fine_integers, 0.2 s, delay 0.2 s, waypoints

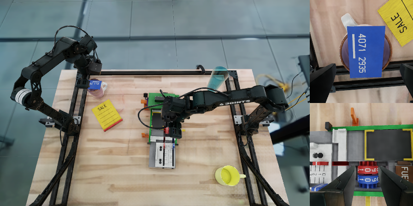R -1 -50 140, -6 45 -89, 100 -5 -9, 26. L 234 353 156, -1 1 -100, -100 7 1, 74. Camera -262 10 937, 42 0 -91, 0 -100 -1
-105,-4962,14013,-20008,-18694,-3810,2630,23407,35329,15581,-21438,22915,222,7423

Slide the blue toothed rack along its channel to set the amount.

-9206,-8366,10340,-21268,-20175,-2808,2547,23389,35337,15576,-21456,22881,209,7436
